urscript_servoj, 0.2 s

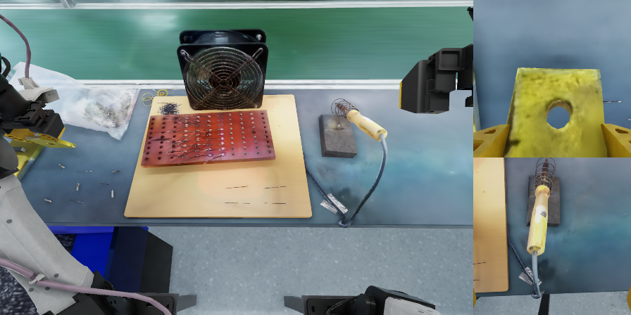R joints -13 77 98 -83 -5 -10, 275 -280 311, 49 -3 -87, -4 -100 1, 94. L joints 32 136 128 -89 -2 32, 360 469 89, -13 -2 -99, 1 -100 2, 53. Camera 51 -1 553, 48 2 -88, 1 -100 -1
servoj([-0.2343, 1.3353, 1.7135, -1.4505, -0.0799, -0.1725]) # right
rq_move(0) # right
servoj([0.5671, 2.3766, 2.2368, -1.5549, -0.0400, 0.5629]) # left
rq_move(110) # left

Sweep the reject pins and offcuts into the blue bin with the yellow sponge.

servoj([0.5712, 2.3601, 2.2773, -1.5646, -0.0555, 0.5567]) # left
rq_move(220) # left
